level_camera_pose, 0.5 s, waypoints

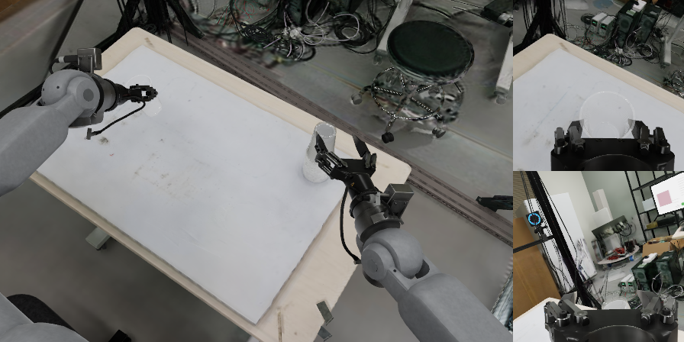R 167 755 555, -22 14 97, 93 31 17, 87. L -281 836 742, 22 72 66, 98 -19 -11, 65. Camera 1004, 0 85 53, 100 0 0
R542689389478514597593531517087 L430709436522572566598481489065

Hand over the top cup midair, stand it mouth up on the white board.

R542694388478516596597512521088 L406719442503578562600496500063
